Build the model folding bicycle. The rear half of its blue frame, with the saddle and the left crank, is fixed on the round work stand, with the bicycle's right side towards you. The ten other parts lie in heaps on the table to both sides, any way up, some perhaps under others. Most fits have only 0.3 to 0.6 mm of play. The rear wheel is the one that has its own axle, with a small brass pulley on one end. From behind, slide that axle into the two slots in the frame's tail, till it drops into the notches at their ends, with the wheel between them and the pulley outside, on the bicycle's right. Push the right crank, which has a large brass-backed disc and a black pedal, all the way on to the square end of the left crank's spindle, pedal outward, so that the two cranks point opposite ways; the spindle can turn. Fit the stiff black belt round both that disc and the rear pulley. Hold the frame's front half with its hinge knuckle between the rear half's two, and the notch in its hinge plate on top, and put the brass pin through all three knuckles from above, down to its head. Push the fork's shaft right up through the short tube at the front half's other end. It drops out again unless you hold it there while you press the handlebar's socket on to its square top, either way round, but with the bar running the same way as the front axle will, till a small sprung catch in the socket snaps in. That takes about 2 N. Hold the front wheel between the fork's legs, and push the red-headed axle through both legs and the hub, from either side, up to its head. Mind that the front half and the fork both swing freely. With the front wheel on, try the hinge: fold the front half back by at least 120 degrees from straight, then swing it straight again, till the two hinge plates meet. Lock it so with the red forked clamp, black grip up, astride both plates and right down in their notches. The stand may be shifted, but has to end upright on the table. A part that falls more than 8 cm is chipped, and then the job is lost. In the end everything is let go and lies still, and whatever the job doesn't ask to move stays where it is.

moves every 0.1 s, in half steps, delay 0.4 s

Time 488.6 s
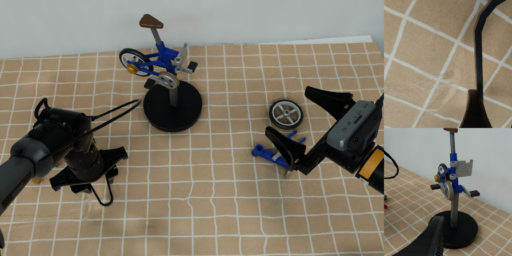C561 R542632336431516570571496571099 L456684324501600500589499545039

hold
L502498504504506500490
L503498508508510499490
L506494517520526498490
L511492523530540499490
L518488534544558501490
L521484543554568504490
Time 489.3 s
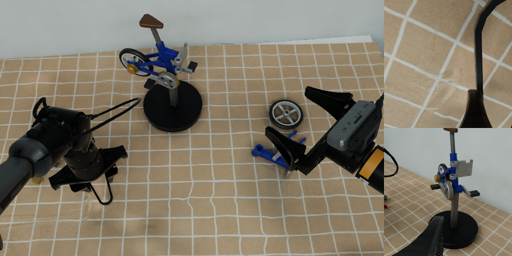C561 R542632336431516570571496571099 L456683324501600500589499545039

L524480551561578511490
L528476556567584516490
L529472560570586522490
L531470560571584526490
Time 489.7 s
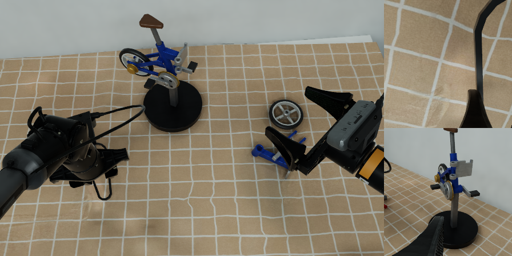C561 R542632336431516570571496571099 L457681327503599516597493525039

L531468560573580532490
L531468562574578539490
L531464562575574545490
L531464560577570549490
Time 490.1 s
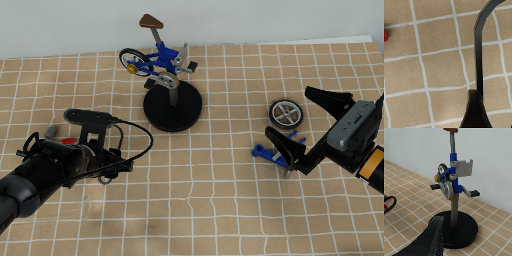C561 R542632336431516570571496571099 L461678335510588546598500479039

L527468559577560553490
L526472557577552553490
L524472555575544553490
L520472553573538551490
